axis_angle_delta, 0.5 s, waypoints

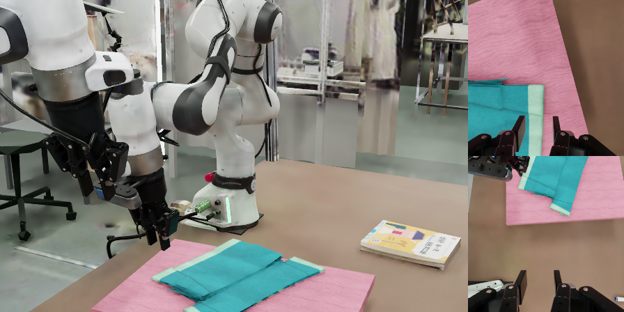R 209 -359 427, -1 30 -96, 100 4 0, 38. L 94 -31 182, 4 17 -98, -97 23 0, 38. Camera 819 -1105 776, -43 85 -30, 89 45 0

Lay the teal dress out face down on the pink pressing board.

right position: -0.3 0.8 0.0; rotation: 0.83 0.36 0.44 1.1; gripper: 3.8
left position: -0.3 0.1 -0.5; rotation: -0.02 0.09 -1.00 2.7; gripper: 3.8
